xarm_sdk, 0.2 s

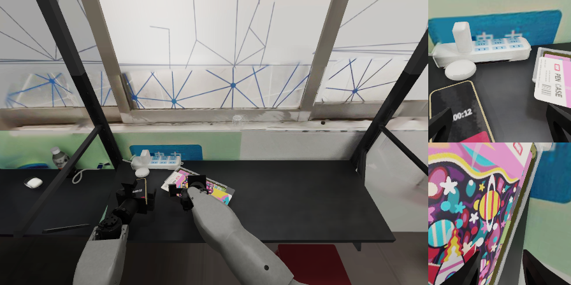R 696 127 73, 78 1 -63, 63 2 78, 41. L 660 339 81, 94 -14 -31, -15 -99 0, 90. Base. Camera 155 59 747, 76 1 -64, 0 -100 -1
right.set_servo_cartesian([695.8, 127.0, 72.9, 129.0, 0.6, 91.3])
right.set_gripper_position(383)
left.set_servo_cartesian([660.3, 339.1, 80.6, 180.0, -72.1, -8.7])
left.set_gripper_position(845)
base.move(0.0, 0.0, 0.0)

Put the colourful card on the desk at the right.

right.set_servo_cartesian([688.8, 134.4, 71.1, 129.8, 0.5, 91.8])
right.set_gripper_position(381)
left.set_servo_cartesian([660.2, 339.0, 80.6, 180.0, -72.1, -8.7])
left.set_gripper_position(837)
